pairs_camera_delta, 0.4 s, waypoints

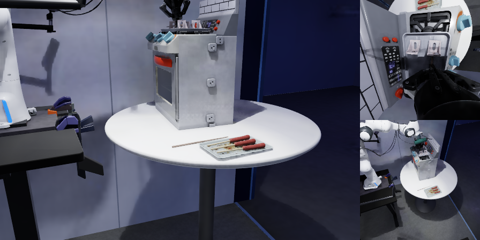R -7 -399 1174, 19 92 35, -93 28 -24, 5. Camera 367, 0 -96 -29

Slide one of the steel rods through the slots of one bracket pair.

position x=+0 y=+0 z=-8 rotation rx=-0.3 ry=+0.3 rz=+0.1 grip=-5
